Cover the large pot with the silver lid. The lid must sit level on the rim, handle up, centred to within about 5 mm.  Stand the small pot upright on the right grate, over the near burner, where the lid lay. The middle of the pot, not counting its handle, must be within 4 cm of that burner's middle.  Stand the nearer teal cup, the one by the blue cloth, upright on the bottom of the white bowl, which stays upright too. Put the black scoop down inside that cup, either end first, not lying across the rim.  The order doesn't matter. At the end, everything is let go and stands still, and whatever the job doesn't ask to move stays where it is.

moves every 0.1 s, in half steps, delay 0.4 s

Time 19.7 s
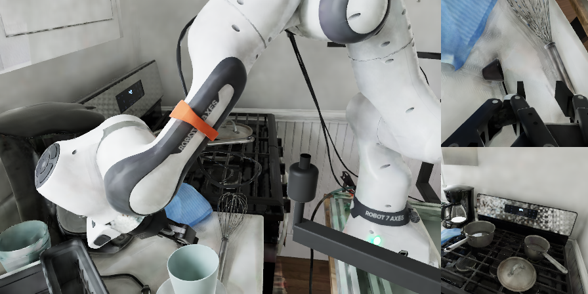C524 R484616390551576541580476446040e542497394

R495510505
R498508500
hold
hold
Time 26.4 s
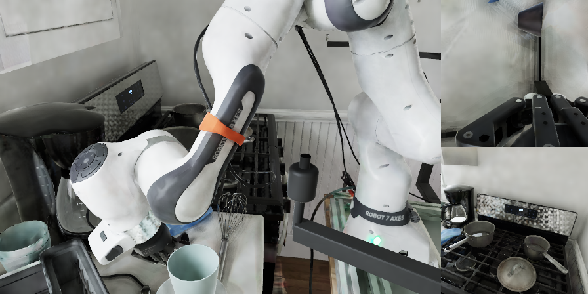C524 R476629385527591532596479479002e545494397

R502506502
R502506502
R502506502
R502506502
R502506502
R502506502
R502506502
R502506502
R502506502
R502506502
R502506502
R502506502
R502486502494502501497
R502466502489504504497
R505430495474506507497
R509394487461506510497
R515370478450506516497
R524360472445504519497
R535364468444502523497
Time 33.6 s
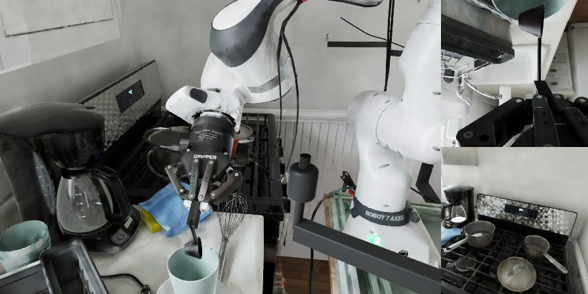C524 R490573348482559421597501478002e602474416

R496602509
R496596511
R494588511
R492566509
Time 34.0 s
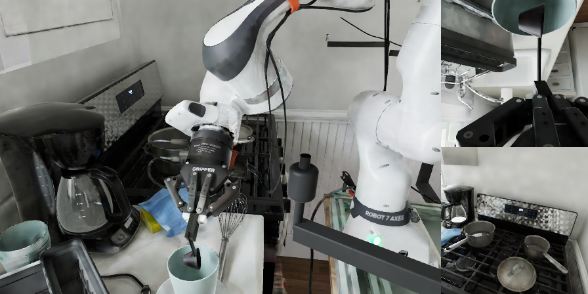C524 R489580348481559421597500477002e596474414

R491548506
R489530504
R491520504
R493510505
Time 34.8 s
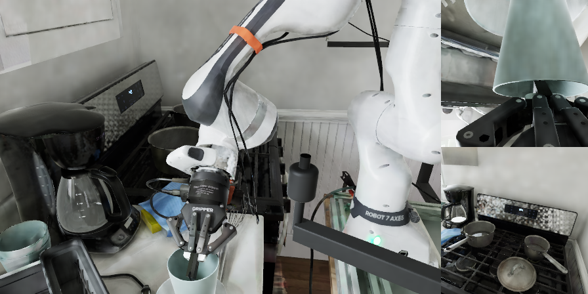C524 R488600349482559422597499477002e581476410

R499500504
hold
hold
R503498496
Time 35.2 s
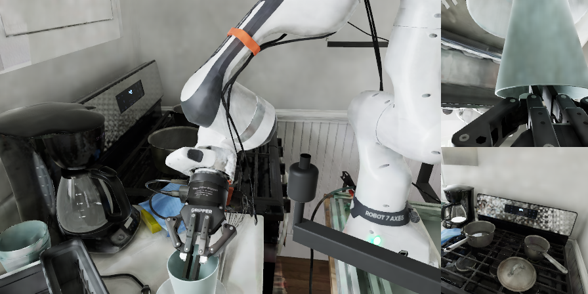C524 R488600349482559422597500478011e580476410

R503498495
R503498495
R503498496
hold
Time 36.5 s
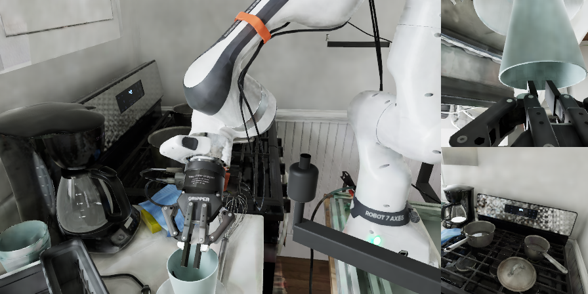C524 R488592353488569429598498482019e588475412

R523492556521506496505
R522498541517506495500
R519496535515504497508
R518496530513504497508
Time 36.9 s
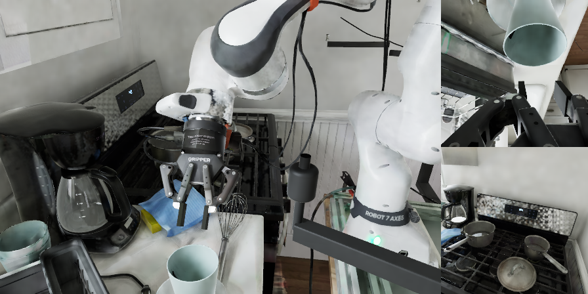C524 R490580359487580441598501480042e601474415

R518494532513504497506
R518492532513504497500
R517492534513504498500
R516490530513504498500
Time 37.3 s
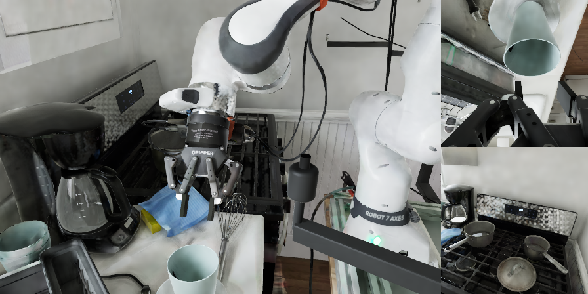C524 R491581363489583445598500480051e604475415

R516492524511504498500
R514492519508506500500
R513494515508506500500
R511496515508504500500
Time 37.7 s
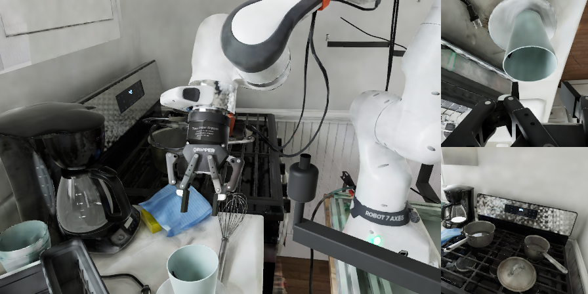C524 R492580366490585448598500480051e605475415

R511496515508504500500
R510494512506504501500
R506494509
R505496505
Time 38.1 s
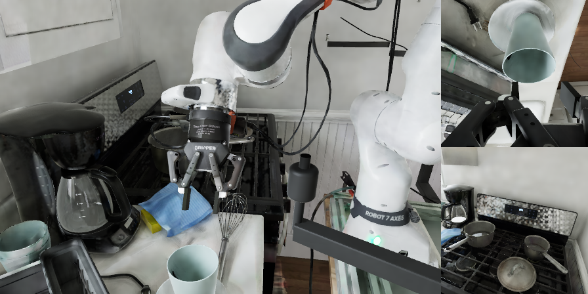C524 R492580367490585449598500480051e606475415

hold
hold
R496502499
R496502499
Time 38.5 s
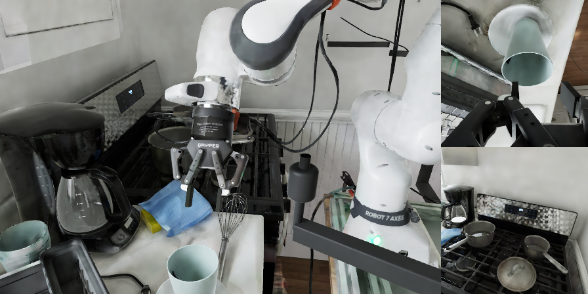C524 R493579368489586451598501478051e608475415

R496502499
R496502499
R496502499
R496502499
R496502499
R496502499
R489502506500502498500e488498498
R470500525501510496500e477496493
R444496556504522493500e459494490
R413494595505538487500e439492488
R386494636506552481500e415492487
R369498679507564477500e393494494
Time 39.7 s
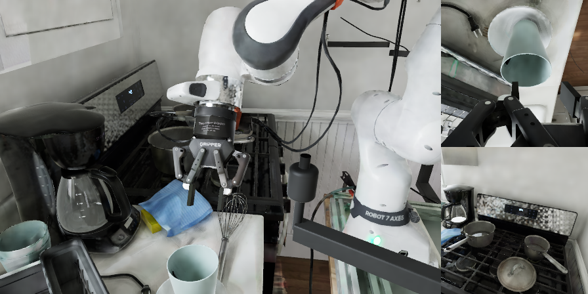C524 R493580369488587452597500477051e608475415

R364504725506576473500e372498506
R367512769506586469500e360506524
R407512697503562476500e389508524
R420518722503568474500e386514540
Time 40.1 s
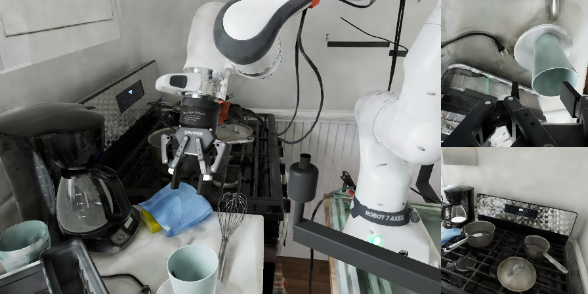C524 R483579384483589457591497458051e603475414

R436524761504580472500e386524558
R454518703502562478500e410520549
R475526754503572476500e406530569
R501536794504584472500e408540589
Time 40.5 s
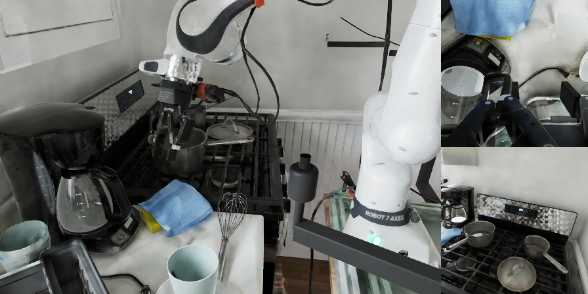C524 R466580425479593469564490424051e587475416

R504528729502566478500e429534575
R531538766502574478500e433544597
R563546782503582476500e441554610
R549534710502564482500e456544587
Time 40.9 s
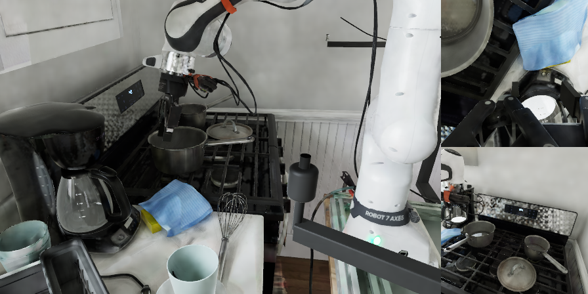C524 R463583458480596479534487407051e576477423

R578542728502568480500e465552601
R605546736502574480500e474560607
R637550750502580478500e487566616
R600538680501558484500e490554588
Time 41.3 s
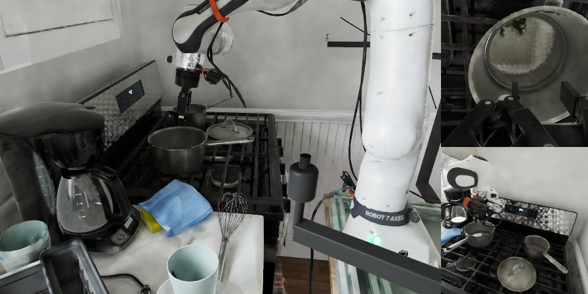C524 R472588501485598490494489401051e569482436

R604538660501552486500e495554583
R594534631503548486500e500550571
R587528614503544486500e502544562
R564522585502532490500e501536547
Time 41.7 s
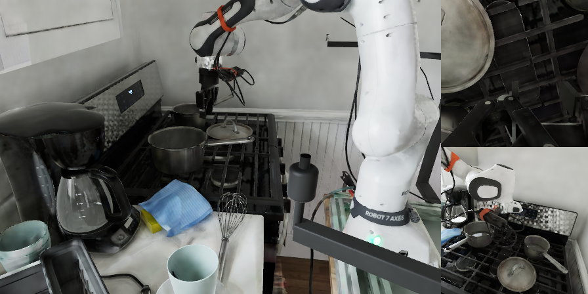C524 R495596541493600498453495412051e567490451

R529512549499520494500e498526530
R500504518498510498500
R485500503
R482498496
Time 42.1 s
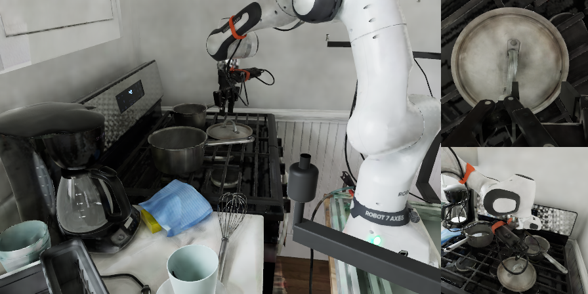C524 R509600558498600500436499423051e568495460

R485498495
R485500495
R489500496
R492502498
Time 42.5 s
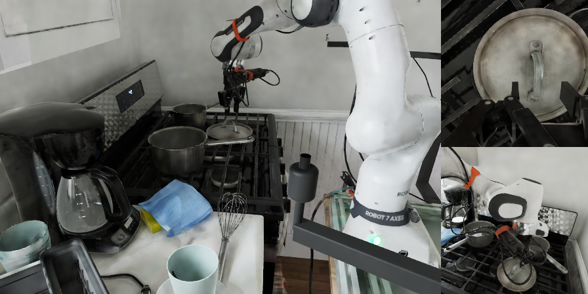C524 R513601563499600501431500427051e569497463

R496502499
hold
hold
hold
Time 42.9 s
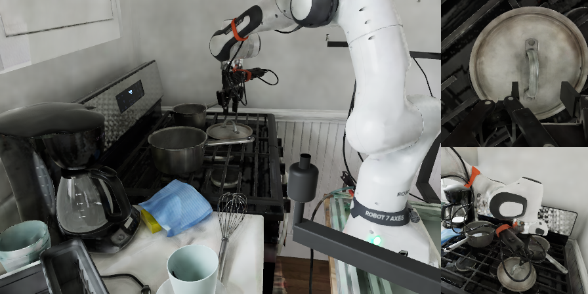C524 R511601562499600500431500428051e568498463

hold
R502516502
R501534504500502498500
R501552506
R500564510502504500500
R497556514
R495546515505504503500
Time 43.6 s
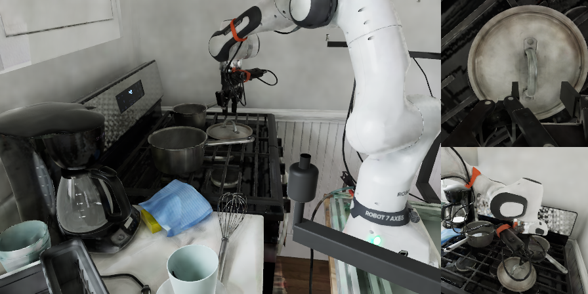C524 R511602562500600500431500428051e568498464

R495530513
R496520511
R496510509
R496508509
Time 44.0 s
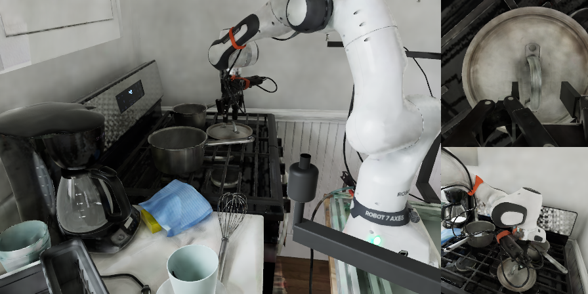C524 R511611562501600498430499429051e566501466

R496504509
R496504507
R498504508504500503460
R498504508504500503460
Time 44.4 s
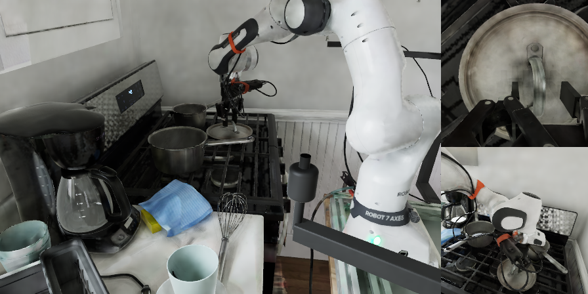C524 R511613562501600498429499429051e566502467

R499504506504500503460
R499504504502500500461
R498502500502500500470
R499502496500500500479
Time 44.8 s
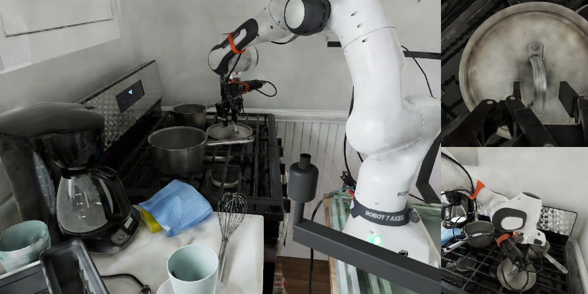C524 R511613563501600499429500429039e566503467

R501500496500500500487
R501500496500500500487
R501500496500500500487
R501500496
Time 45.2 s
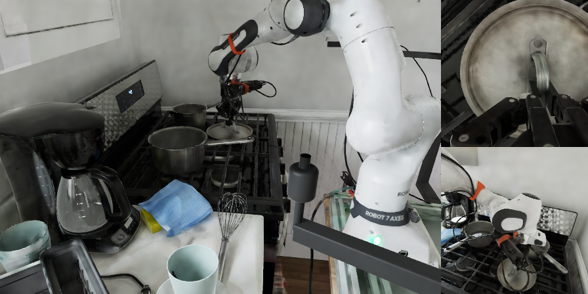C524 R511613563501600500429500429013e566502467

R501500496
R501500496
R501500496
R501482496
R501464496
R499428494
R499392494
R494362478
R489346465
R476354446
R469370434
R472400437
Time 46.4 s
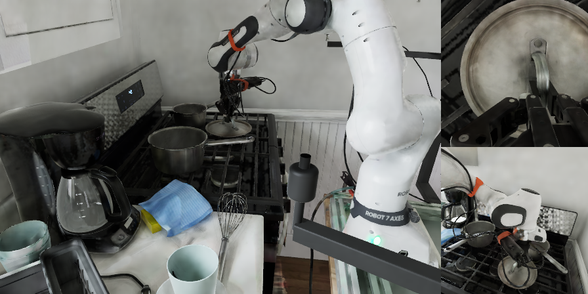C524 R510605563500600502430501429013e566500464

R479426445
R494454462
R505472476
R511480486
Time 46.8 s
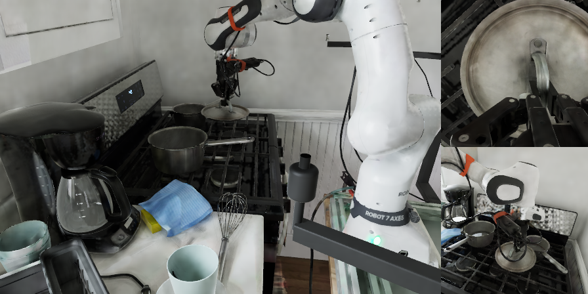C524 R504587556499600502430501429013e568493458

R512482490
R512478492
R511476494
R509478496
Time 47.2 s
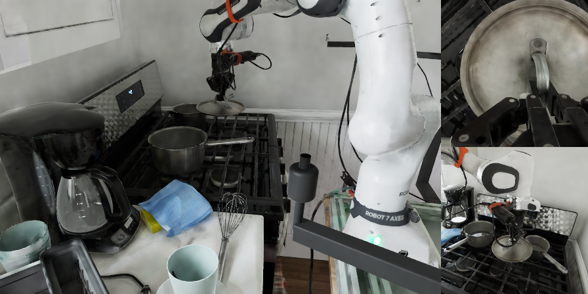C524 R502584552499600502430501429013e568491455

R506482499
R502490502
R499496504
R497502505
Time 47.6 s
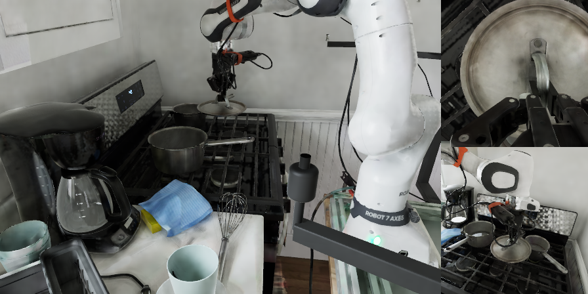C524 R503583551500600500429500429013e569491454

R497504505
R497506505
R497506505
R497506505
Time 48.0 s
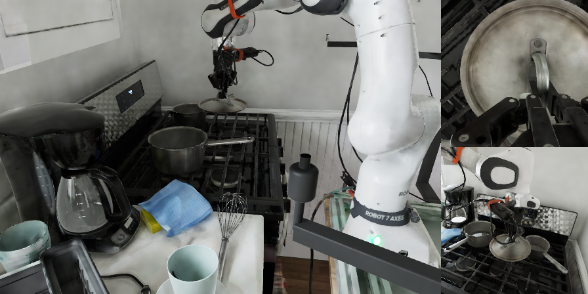C524 R504581551500600500429500429013e570490454

R497504505
R497504504
hold
hold
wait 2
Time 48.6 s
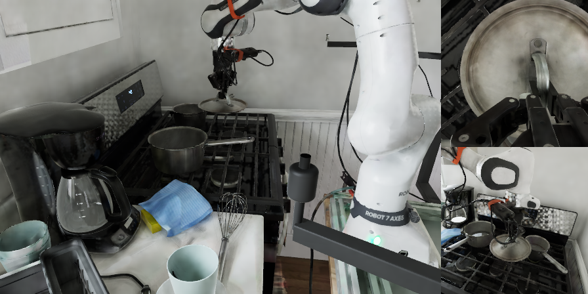C524 R504581551501600500429500429013e569490454

hold
R499500496500496500490e500498498
R490500488500488500490e499498496
R481500474498476500490e496496489
R468502457498462500490e493492484
R458502438496446499490e491490476
R449502420496434499490e488486469
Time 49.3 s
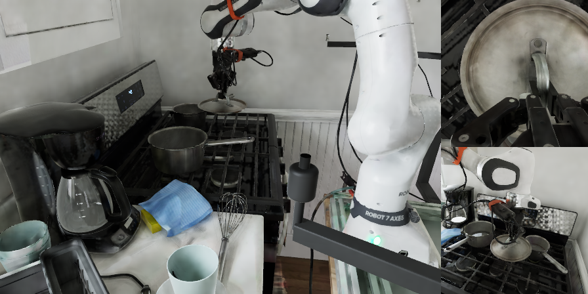C524 R503581551501600500430501429013e569491454

R446504403495422497490e490482461
R445504391495414497490e491478455
R449502379492406498490e494476450
R454498374492402498490e499472445
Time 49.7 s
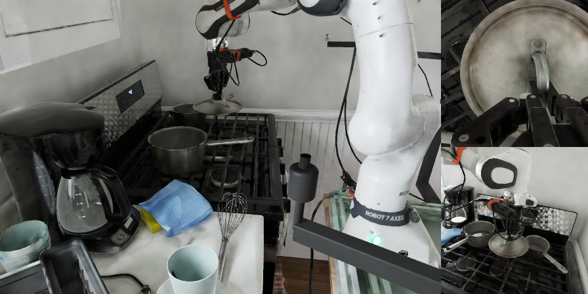C524 R497582545501600499446500416013e567491453

R459496369492398498490e502470441
R464496366492398500490e506470440
R470498367492398500490e508470440
R478498369490400500490e512470443
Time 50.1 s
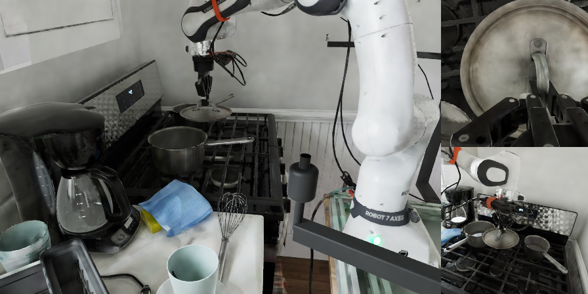C524 R485583530504600496487497401013e564490449

R484498376490404500490e513472446
R493498384490410500490e517474448
R497498395491416502490e518474453
R503498407491426502490e519476457
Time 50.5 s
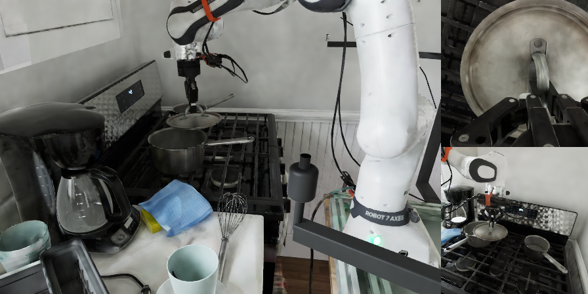C524 R477584514507600495531493405013e562488443

R508498422493436503490e520478461
R512496439493450503490e521480468
R517496458496464501490e519482475
R519496475496478501490e520486482
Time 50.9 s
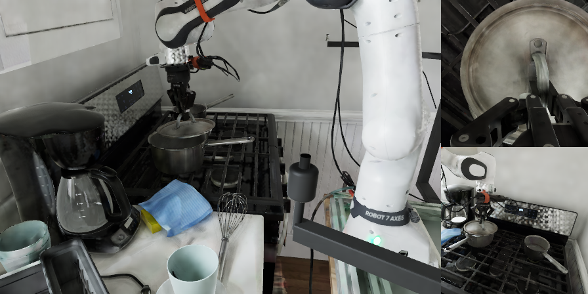C524 R471584496510599493571488431013e561486438

R521496486498488502490
R520494490498492502490
R518494491500494502490
R518494491500494502490
